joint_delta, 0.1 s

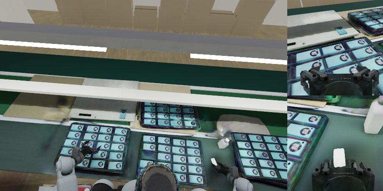R joints -98 56 68 90 6 -26 -53, 333 -550 11, 65 16 -75, 24 -97 0, 49. L joints 104 -65 -79 -118 -12 39 56, 362 428 157, 75 -26 -61, -32 -95 0, 102. Camera -47 49 1314, 62 3 -78, 8 -100 3

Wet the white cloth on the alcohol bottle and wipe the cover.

R506500494492498506502498 L531609602484323526267494
